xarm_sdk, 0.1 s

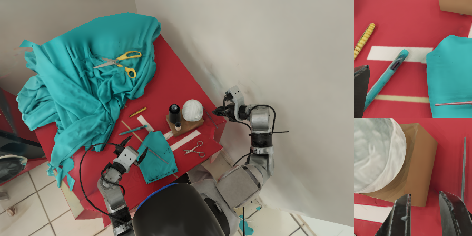R 219 -296 99, 63 42 -66, 5 -86 -50, 15. L 277 15 82, 41 -81 -41, -91 -34 -25, 65. Camera 81 -29 855, 25 -16 -96, -55 -83 0
right.set_servo_cartesian([219.0, -295.5, 99.0, -142.4, -34.2, -19.9])
right.set_gripper_position(154)
left.set_servo_cartesian([277.0, 15.1, 81.9, -148.6, -61.3, -97.9])
left.set_gripper_position(671)

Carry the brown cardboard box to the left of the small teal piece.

right.set_servo_cartesian([225.2, -293.0, 77.2, -139.2, -29.6, -24.0])
right.set_gripper_position(148)
left.set_servo_cartesian([274.8, -22.5, 67.5, -148.6, -57.6, -108.2])
left.set_gripper_position(667)
